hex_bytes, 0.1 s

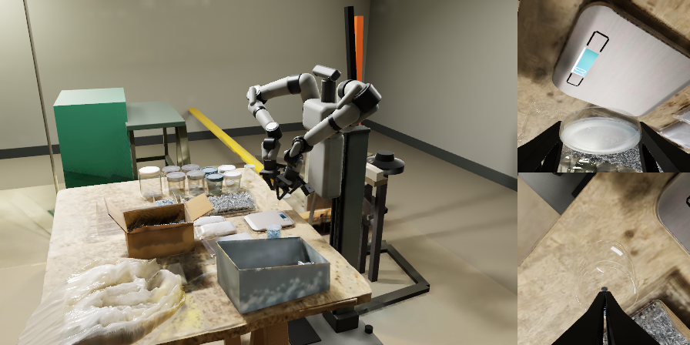R 60 744 1847, 11 99 1, -43 6 -90, 2. L 99 708 1680, -26 94 22, -65 0 -76, 55. Camera 831, 0 34 94, 100 0 0

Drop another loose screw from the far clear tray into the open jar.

8037E984E8138047FEFFF800800800800800800811
